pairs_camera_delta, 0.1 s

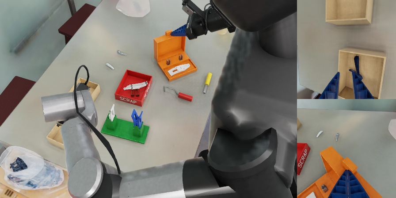R 102 -262 1168, -81 16 57, 24 -80 56, 0. L -289 71 994, -31 17 94, 85 49 19, 20. Camera 937, 0 -57 -82

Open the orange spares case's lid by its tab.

R: position x=-4 y=-5 z=+6 rotation rx=+0.2 ry=-0.1 rz=-0.1 | L: grip=+1
